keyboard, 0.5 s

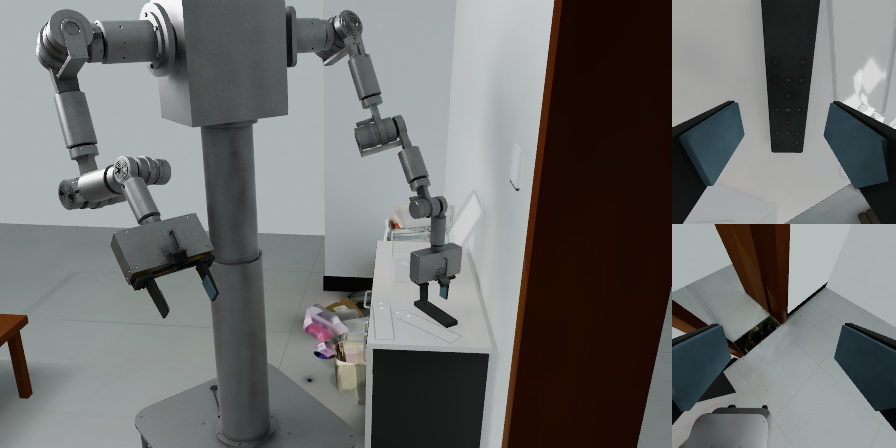R -252 467 904, 49 66 -57, -76 1 -64, 82. L 287 793 1554, 0 100 0, -87 0 -49, 64. Base. Camera 845, 0 34 94, 100 0 0

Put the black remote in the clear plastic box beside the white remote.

L> f4 w1
